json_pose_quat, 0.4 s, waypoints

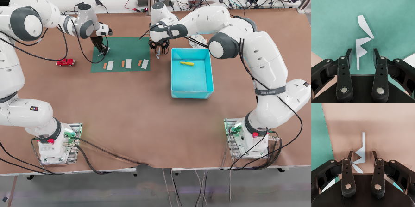R 585 -55 16, -2 -2 -100, -3 -100 2, 41. L 591 341 17, -2 0 -100, -68 -73 1, 41. Camera -305 -22 1028, 43 0 -90, -3 -100 -2
{"right": {"position": [0.585, -0.055, 0.016], "rotation": [0.009, 1.000, -0.015, -0.008], "gripper": 0.041}, "left": {"position": [0.591, 0.341, 0.017], "rotation": [0.003, 0.931, -0.365, -0.010], "gripper": 0.041}}

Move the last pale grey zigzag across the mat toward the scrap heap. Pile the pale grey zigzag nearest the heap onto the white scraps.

{"right": {"position": [0.591, -0.050, 0.014], "rotation": [0.001, 1.000, -0.017, 0.000]}, "left": {"position": [0.595, 0.341, 0.013], "rotation": [-0.002, 0.931, -0.366, -0.002]}}
